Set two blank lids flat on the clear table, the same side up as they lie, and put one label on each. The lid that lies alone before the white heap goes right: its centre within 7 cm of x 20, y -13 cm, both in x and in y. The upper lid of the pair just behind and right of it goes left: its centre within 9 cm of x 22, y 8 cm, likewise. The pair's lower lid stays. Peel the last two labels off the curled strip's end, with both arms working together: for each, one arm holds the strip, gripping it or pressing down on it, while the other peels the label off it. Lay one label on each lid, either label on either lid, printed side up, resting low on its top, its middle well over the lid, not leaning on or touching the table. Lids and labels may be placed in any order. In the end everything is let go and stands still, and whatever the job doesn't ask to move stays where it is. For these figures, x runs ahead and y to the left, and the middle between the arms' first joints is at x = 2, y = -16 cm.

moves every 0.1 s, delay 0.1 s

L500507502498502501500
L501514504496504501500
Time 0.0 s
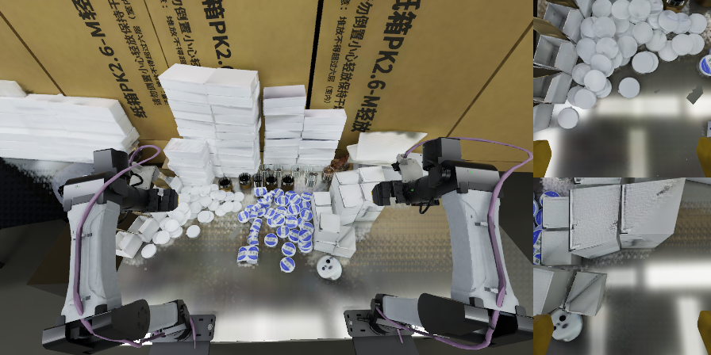C548 R592633346498588547600502502094 L413632345497587549600501505094

L501527507493509502500
L501536512491513503500
L502534513492513504500
L503534515493515504492
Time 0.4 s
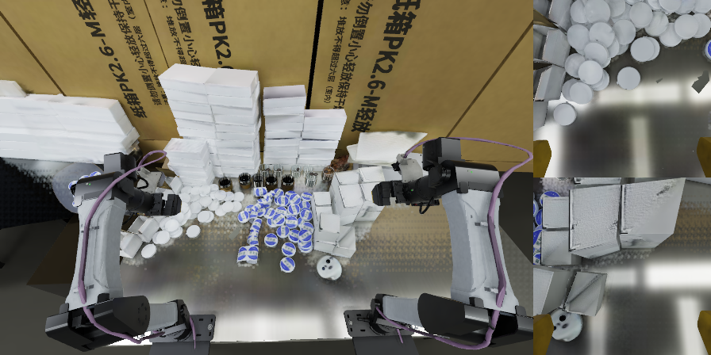C548 R592633346498588547600502502094 L413641345500591541600501498094

L503535515493516504492
L501533514493516504500
L501536514492516504500
L502538514492517505500
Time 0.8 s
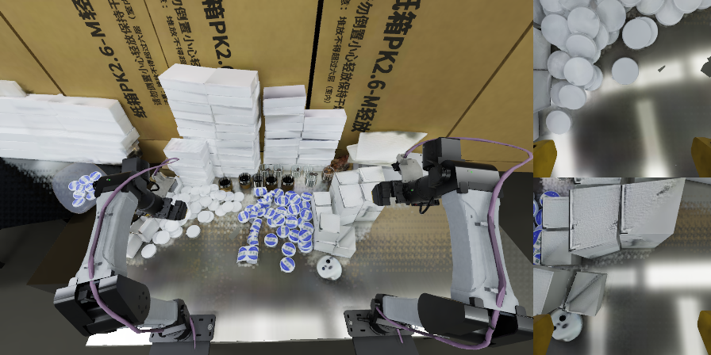C548 R592633346498588547600502502094 L414653349503595531599502485087

L502535513493516505500
L502537513492516505493
L501538514491517505493
L501536513491516504500
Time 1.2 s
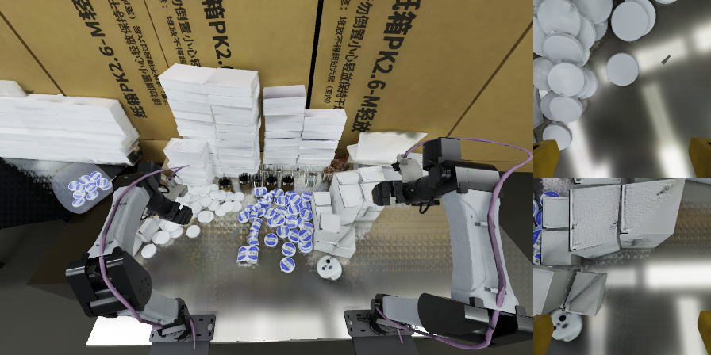C548 R592633346498588547600502502094 L415665352504598520595503470082

L501539512491516504500
L501540511490516504500
L502538510491516504500
L502537509492514503494
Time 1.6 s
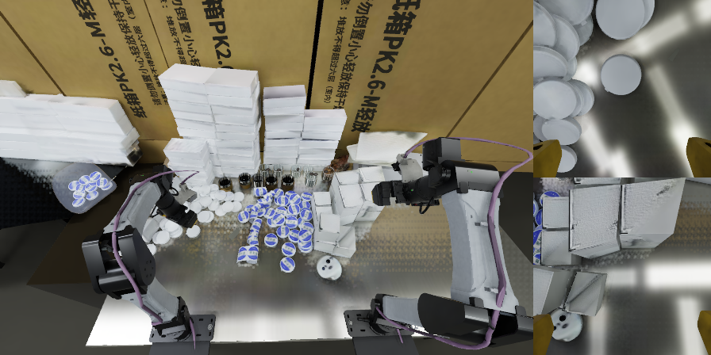C548 R592633346498588547600502502094 L415678356503600509590501456081

L501533507494512503494
L500528505495509502500
L501525505495508502500
L501521504496507502500
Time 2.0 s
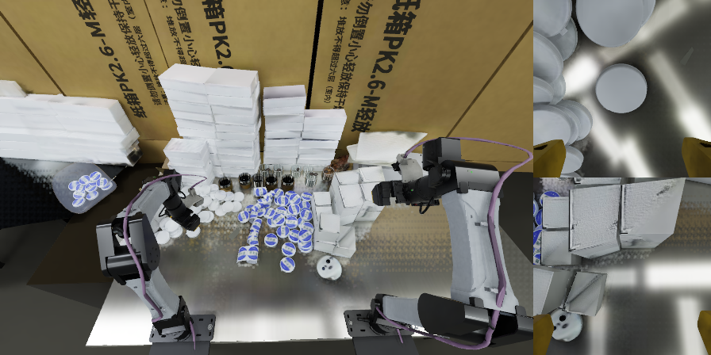C548 R592633346498588547600502502094 L415688358501600503585500447075

L502517502496506501500
L501514500497504501500
L501512499497503500500
L501513498497503500500
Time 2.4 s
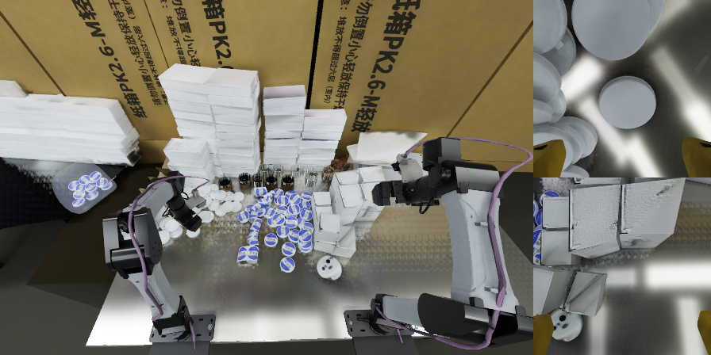C548 R592633346498588547600502502094 L415692360500600502583501444075

L502513498497502500500
L502514498497502500500
L502512498497502500500
L502509497497502500500
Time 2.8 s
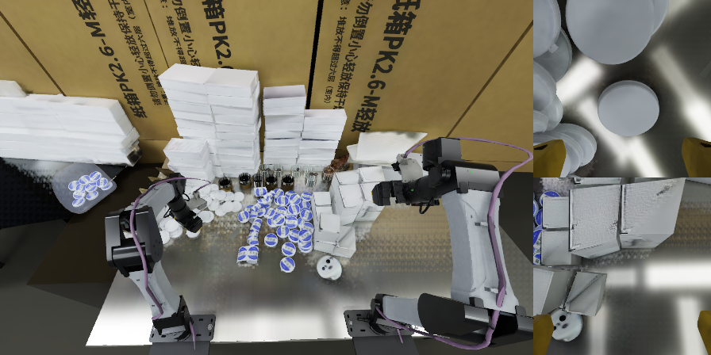C548 R592633346498588547600502502094 L415695361500600501582501443075

L502506497497502500500
L502505496497502500500
L503505495497502500500
L503504495497502500500
L502504496497501500500
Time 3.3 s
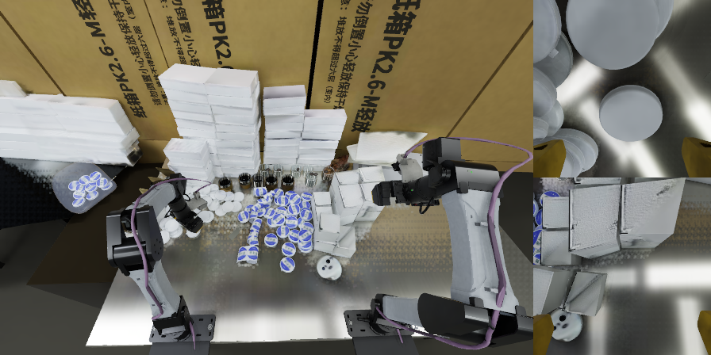C548 R592633346498588547600502502094 L415696361500600501582501442075

L501502497
L500501497
L500499498
L500499498
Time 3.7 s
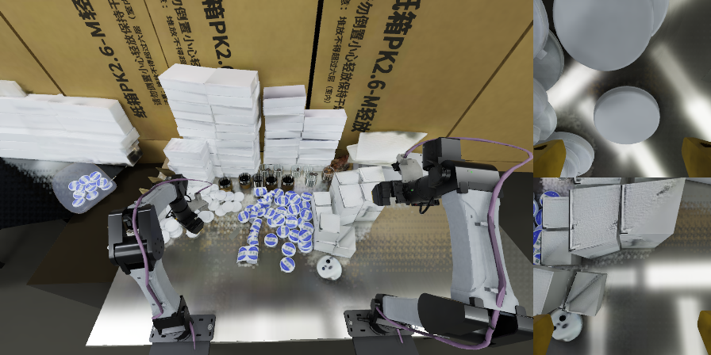C548 R592633346498588547600502502094 L416697360499600499581500442075

hold
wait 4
L500504500
L500509500
L500519499
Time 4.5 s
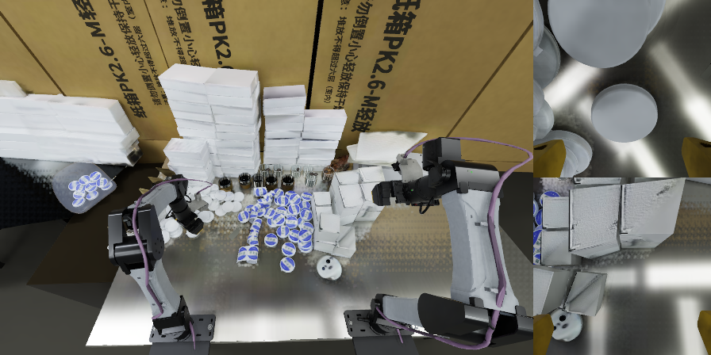C548 R592633346498588547600502502094 L416697360500600498581499442075

L500526500
L500527502
L500523505
L499513507503500500500
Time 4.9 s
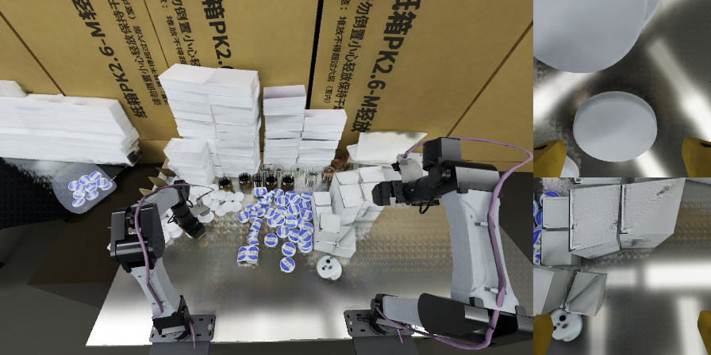C548 R592633346498588547600502502094 L416704358500600496581498442075

L499507507503500500500
L500504506503500500495
L500504503502500500495
L500504502501500500490
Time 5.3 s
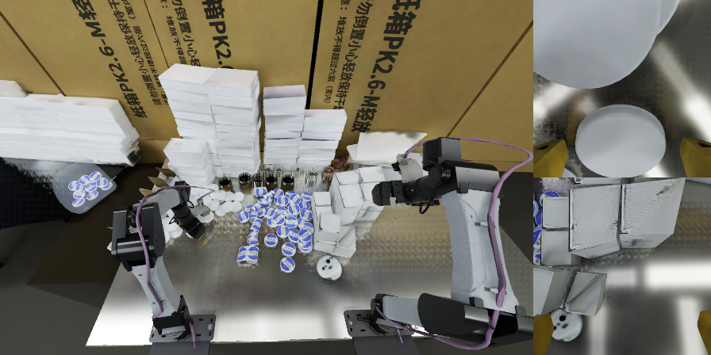C548 R592633346498588547600502502094 L416706359500600498581499442072

L500503502501500500490
L500502502501500500490
L500502501500500500490
L500502500500500499490
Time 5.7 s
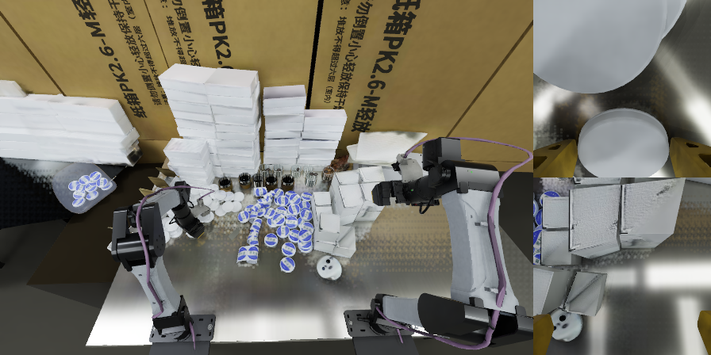C548 R592633346498588547600502502094 L416706360499600499581500442057

L500501500500500499490
L500501500500500500492
L501501499500500500495
L501501499499500499495
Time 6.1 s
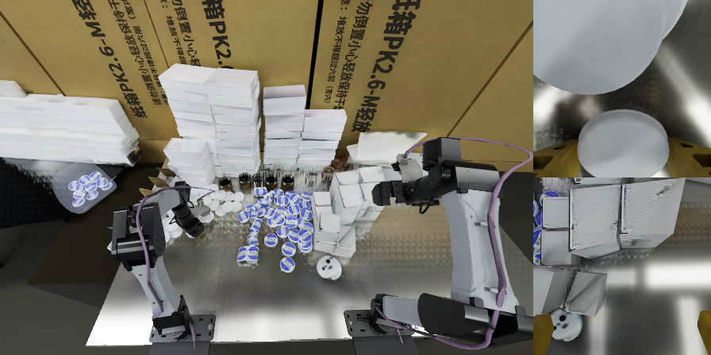C548 R592633346498588547600502502094 L416706360499600499581500442054

L501495499499500499505
L501488499
L503473495
L505458491
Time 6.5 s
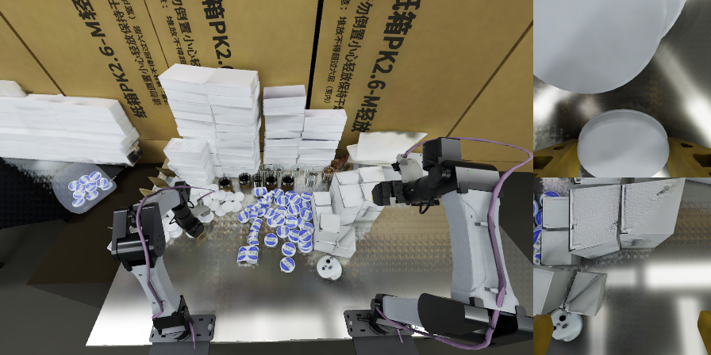C548 R592633346498588547600502502094 L416706359500600498581499442054

L506455491
L507455492503500500500
L506467495503500500500
L504478496
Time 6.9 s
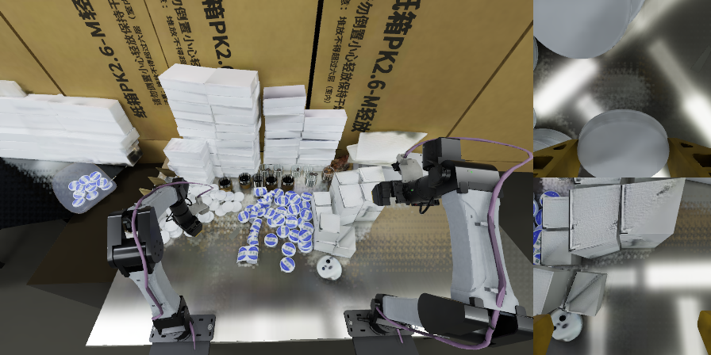C548 R592633346498588547600502502094 L417698356500600497581499441054

L502483499
L501484501503499500500
L501484502503499500500
L501484503504499500500
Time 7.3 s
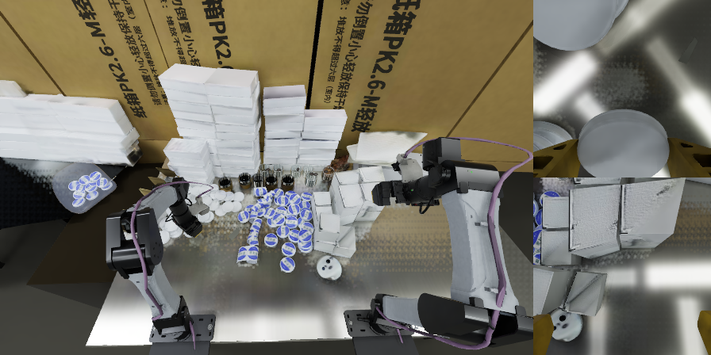C548 R592633346498588547600502502094 L417697355500600496580498441054

L501486504504499500500
L501490503503499500500
L501496502
hold
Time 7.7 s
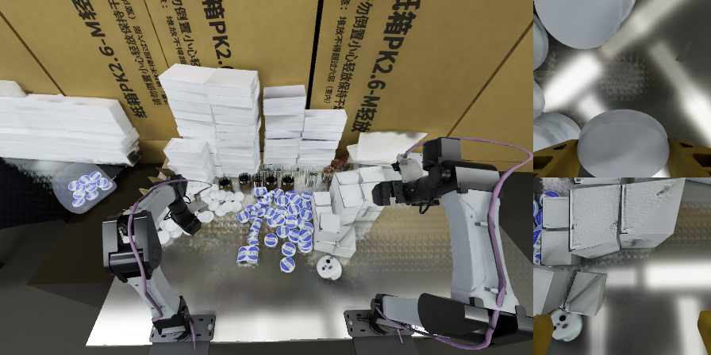C548 R592633346498588547600502502094 L417693356499600499581500441054

hold
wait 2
L508500496500501500500
L514500492500502500500
L526499484500504500500
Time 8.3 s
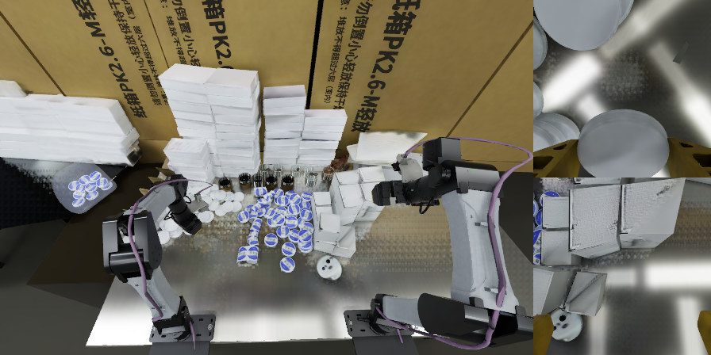C548 R592633346498588547600502502094 L418693356500600499581500441054

L532499477499505500500
L534499475499506500500
L534499475500505500500
L534500473499505500500
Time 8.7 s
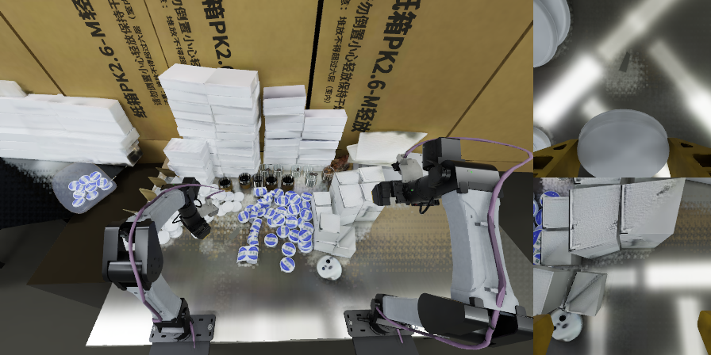C548 R592633346498588547600502502094 L429691350500600500576500435054

L535501473499504500500
L523502481
L523502480499502500500
L525502478499502500500
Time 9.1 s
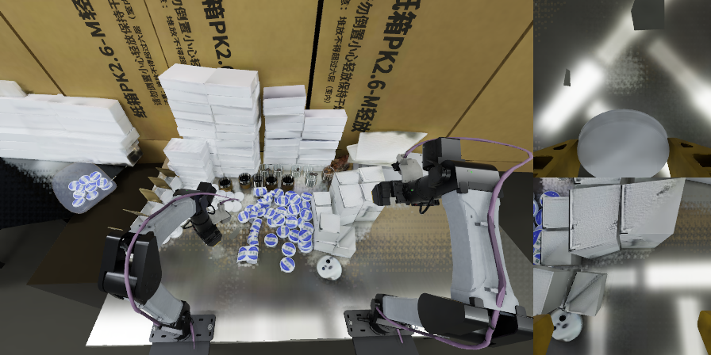C548 R592633346498588547600502502094 L441690344500600500571500429054

L531501473499504501500
L523502479499503501500
L521502480498502501500
L523503478498501501500
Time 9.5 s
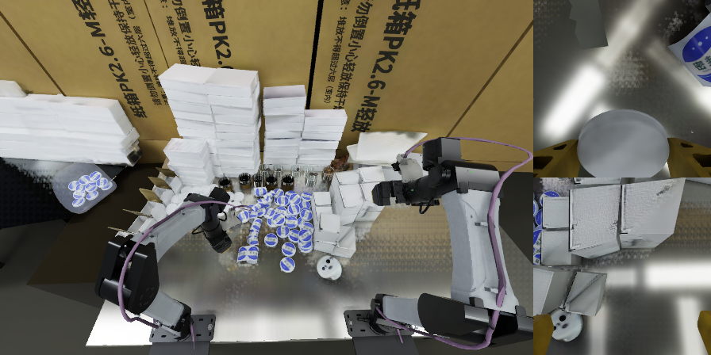C548 R592633346498588547600502502094 L451689338501600501566500425054

L529502474498503502500
L521502478498502502500
L519502480498501502500
L521502479499501502500
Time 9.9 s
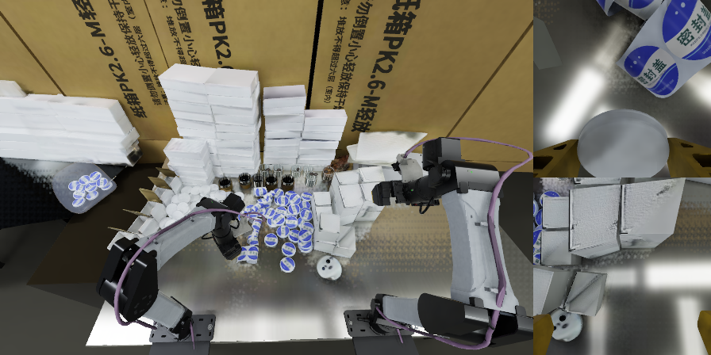C548 R592633346498588547600502502094 L461688332501600500561500421054

L529501475499503502500
L521501481500503501500
L520501484500501501500
L523501484500501501500
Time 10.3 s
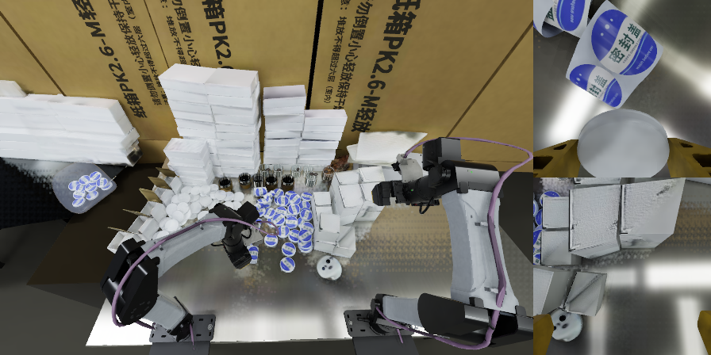C548 R592633346498588547600502502094 L470688324500600499556499417054

L532501480500503501500
L524502486
L522509488
L523515486500499503500
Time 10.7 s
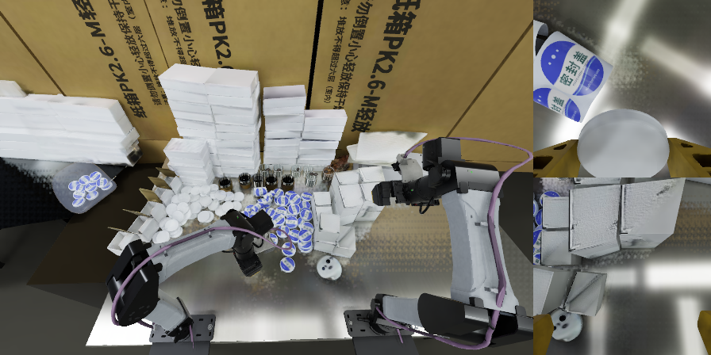C548 R592633346498588547600502502094 L479687318501600500552499415054

L531519483
L525515489
L523520494502497500500
L524525496502497500500
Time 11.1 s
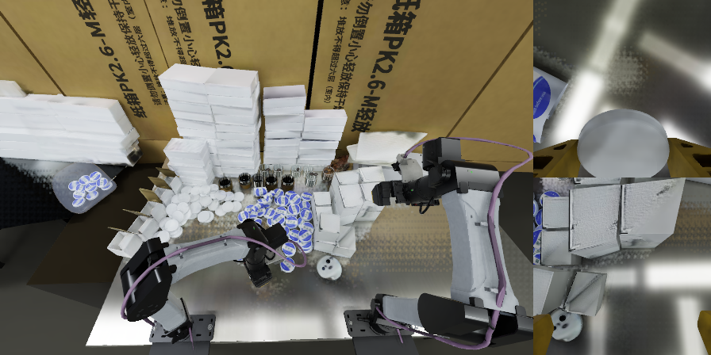C548 R592633346498588547600502502094 L487691311499600498550499413054

L526529493502497500500
L519534494
L511534500502498500500
L502532504502498500500
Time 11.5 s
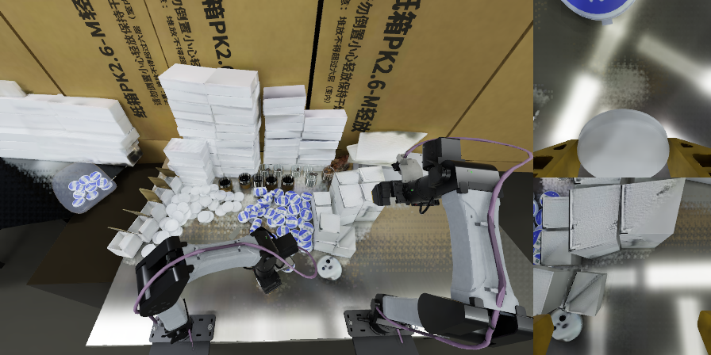C548 R592633346498588547600502502094 L494698308500600499551499414054

L499530504
L498521504
L499515504
L498511504501499502515
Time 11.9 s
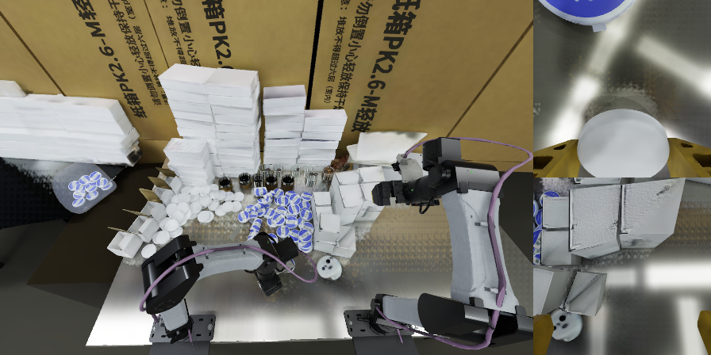C548 R592633346498588547600502502094 L495703308500600499551499414054

L496511503500499503515
L494511502500499503510
L495510503
L496508502
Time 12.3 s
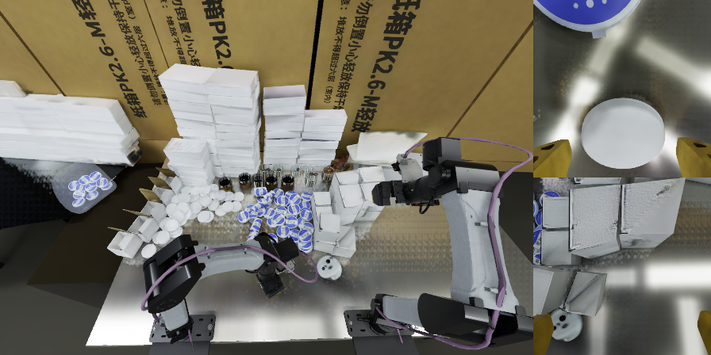C548 R592633346498588547600502502094 L495704308500600499551499414068

L496506502
R493503499499500500500 L496495502
R485507498498500500500 L497485501
R473513497496500501495 L493472507
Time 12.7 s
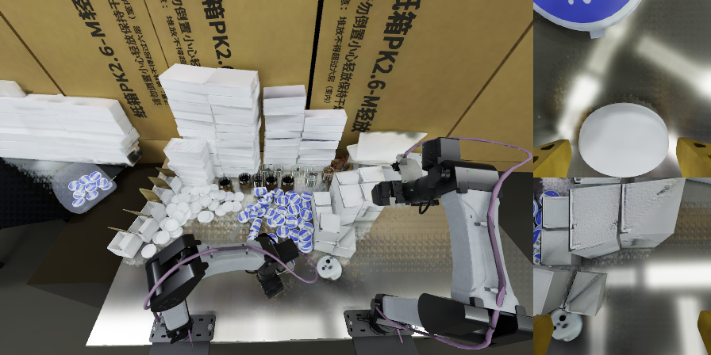C548 R591633346498589546600502502094 L495706308499600498552499414068

R466515496496502501495 L490460512
R466513495497503501500 L489453515
R467513495497505501495 L481458520502502499500
R467513496497506501495 L473466522501505500500
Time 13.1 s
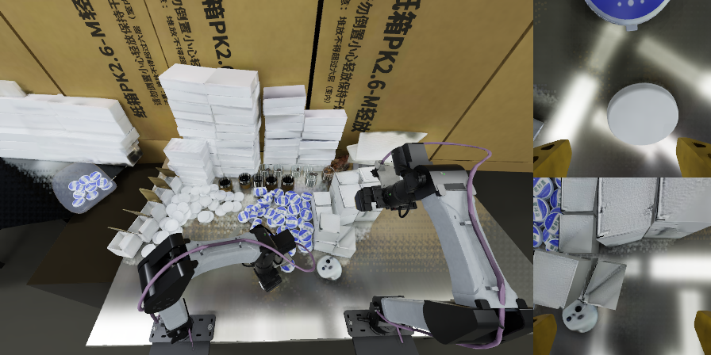C548 R579639345495592540600503506089 L493698312500600499554499416068

R465515496497506501500 L466473526500506501500
R478510498498506500500 L475479518500506501500
R479511499498507500495 L478482519501509500500
R475513500497506500495 L476485521502512499500
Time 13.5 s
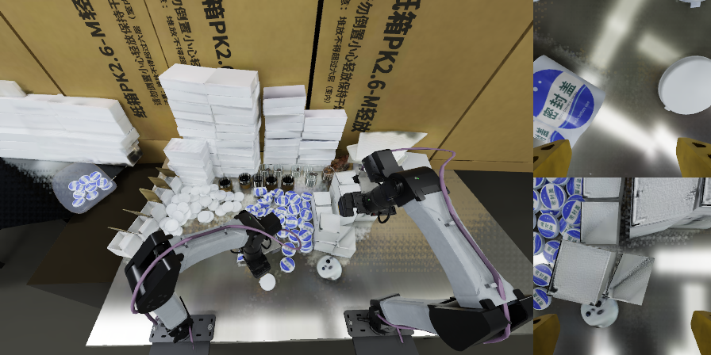C548 R568643343494593536600504505085 L484693320498600497555499416068

R466518498495505500500 L471486527502513499500
R475515499496504500500 L478486522502510498500
R476515500496506500495 L478488521502512499500
R474515499496506500495 L477489523502514499500
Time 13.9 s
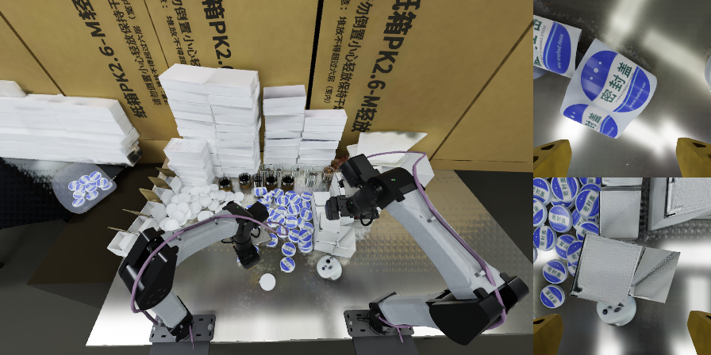C548 R558648342494595532600505504080 L475692328498600498550499413068

R465518498495504500500 L472489529502515498500
R475515499496504500500 L479489523502512498500
R476515499496505500495 L480491522502513499500
R473515498496504500495 L479492524501514499500
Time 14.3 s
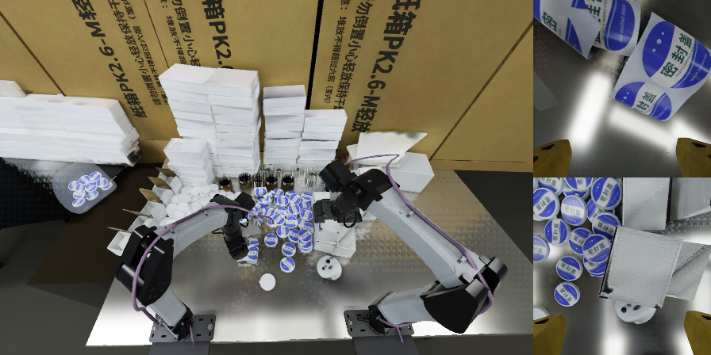C548 R548652341494596527600505502076 L466691335499600498543499410068

R464518496495503500500 L473493529501515499500
R473514498497503500500 L479495523501512500500
R474512500497504500495 L480495521500513500500
R471511500497504501495 L479495524500514500500
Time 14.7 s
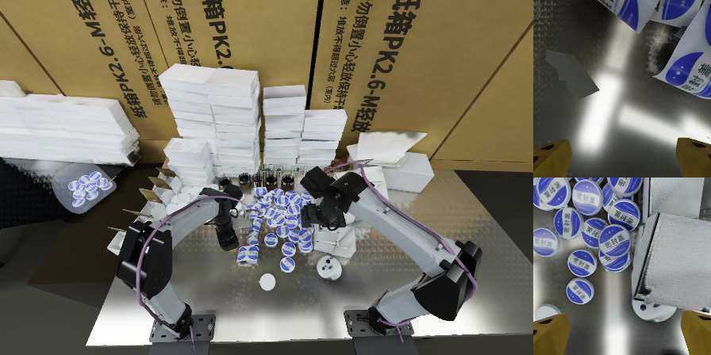C548 R539658340495597522600505501072 L458691343499600499536499407068

R463514498496503501500 L473495531500514499500
R471510499497502501500 L478495523500511499500
R470509499497503502495 L479495520500513500505
R467508498496503502495 L478495521500514500505
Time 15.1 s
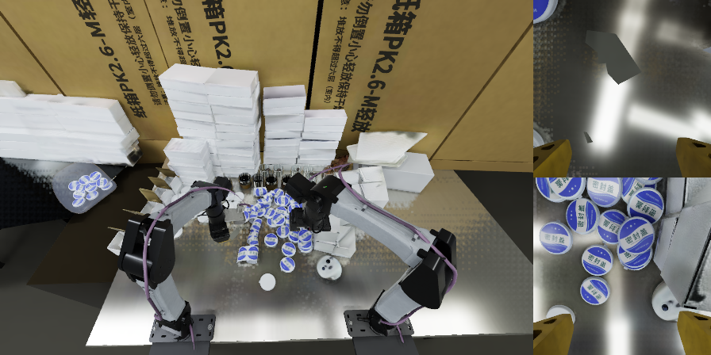C548 R529663339496598518600504500067 L450691352499600499528500404069

R459512497495502502500 L473495528500514500500
R469510496496502502500 L478496521500511500500
R471511495495502502495 L478496520499512500500
R469510495495502502495 L478496521499513500500
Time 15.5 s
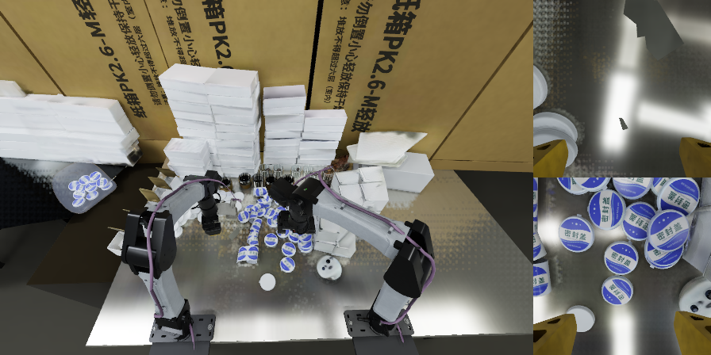C548 R519668338495599514600505499063 L442691359499600500520500402072

R460514495494502502500 L473495528499514499500
R469513495495501501500 L478496520499511499500
R473512495495502501495 L480498516499510500500
R477508496496502501495 L485500512498510500500
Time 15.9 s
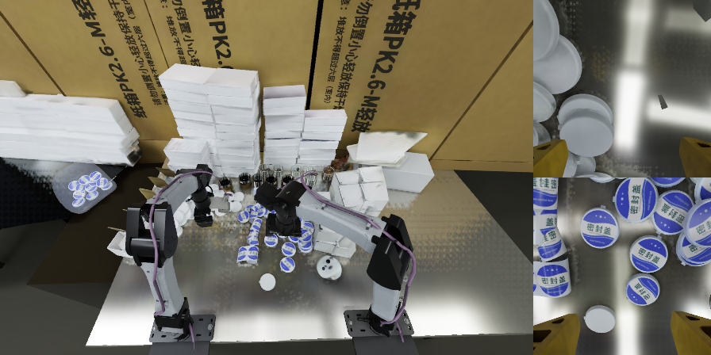C548 R509672337494599510600506498058 L434691368499600501513501401072

R475507496496502501500 L485501514498509499500
R478508494495501500500 L484501514499507499500
R482508494495501500500 L486500510499506499500
R487506495496501499500 L491498507499505499500
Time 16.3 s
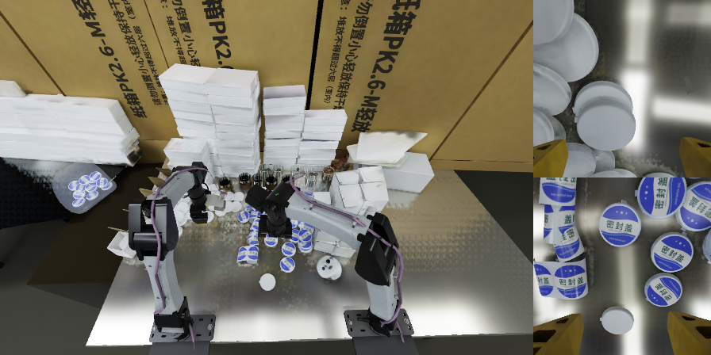C548 R502675337492599508600508497055 L429693373499600500507500400072

R490505495497500499500 L495498506499505499500
R490504495497500499500 L495499505498504499500
R491504494497500499500 L495500504498503499500
R491504495497500499500 L494500504
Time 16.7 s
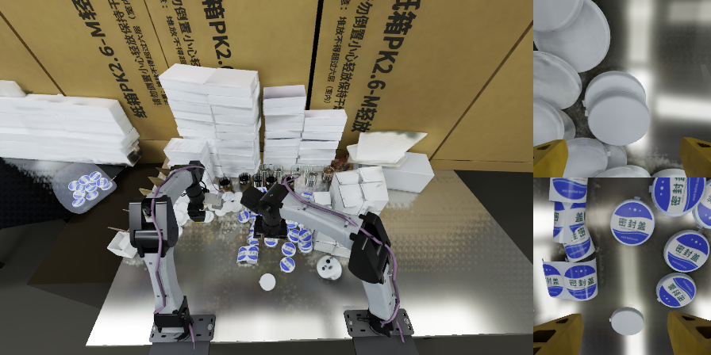C548 R498676337492599506600509496055 L427694375499600500504500400072

R492505495496500499500 L495500503
R493504495497500499500 L496499503
R496503495497500498500 L498498501
R498502495498500498500 L500497500
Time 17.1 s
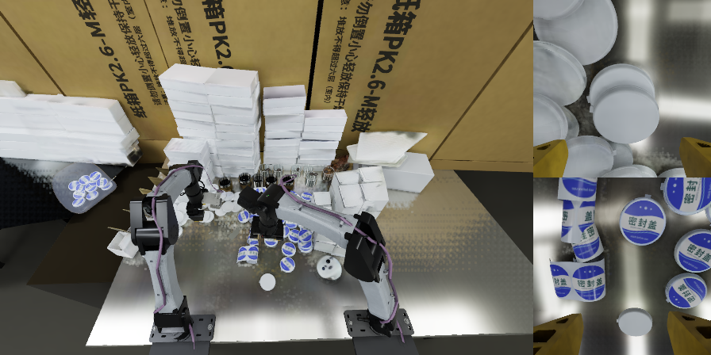C548 R495677337491599505599509496055 L425695377499600500504500400072

R499501495 L501496499
R501502495498500498500 L501496499
R501502495498500498500 L500496499
R501502496498499498500 L501497499
